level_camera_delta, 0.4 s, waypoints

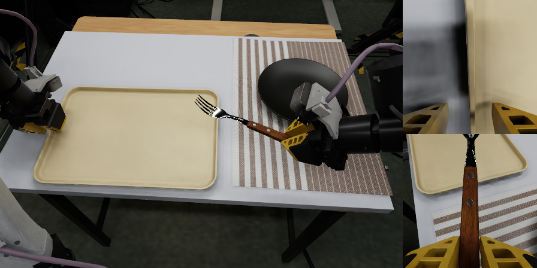R 144 429 278, -73 60 33, 38 -6 93, 15. L -352 528 380, 18 98 -2, 98 -18 -6, 35. Camera 546, -2 83 56, 100 2 0

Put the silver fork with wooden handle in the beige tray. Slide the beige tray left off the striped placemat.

R433503511496534504485 L496444507503500504501
